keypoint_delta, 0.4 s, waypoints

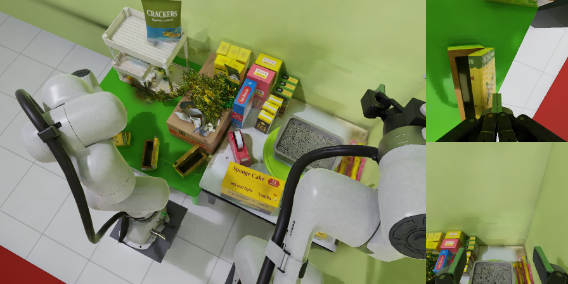R 379 498 305, 39 42 82, 90 0 -43, 91. L -457 1166 507, 2 95 -31, 3 -31 -95, 0. Camera 1239, 0 92 39, 100 0 0

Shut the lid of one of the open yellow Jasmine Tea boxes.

R500500500500500500500500500 L500499497499501502499503511
